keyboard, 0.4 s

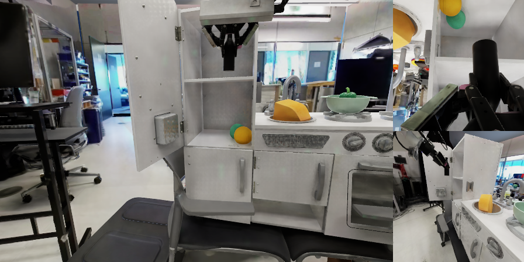R 95 -91 573, 11 66 75, -99 -1 14, 30. Camera 130, -1 23 97, 100 4 0

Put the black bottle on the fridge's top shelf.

> a31 r1 w62 q4 x30
